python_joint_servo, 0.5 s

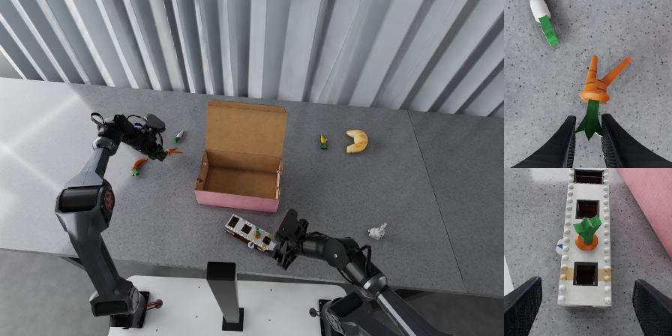R joints 31 55 -29 33 37 -54, 168 -110 77, 32 60 -74, 88 -47 1, 70. L joints 7 119 -99 -21 61 53, 475 286 52, 32 -26 -91, -63 -78 0, 20. Camera -100 -31 834, 56 -1 -83, 3 -100 3
right.servo_j([0.534, 0.965, -0.507, 0.584, 0.650, -0.944])
right.gripper.move(0.070)
left.servo_j([0.123, 2.084, -1.721, -0.361, 1.064, 0.917])
left.gripper.move(0.020)

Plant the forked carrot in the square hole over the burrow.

left.servo_j([0.115, 2.073, -1.764, -0.353, 1.114, 0.893])
left.gripper.move(0.000)
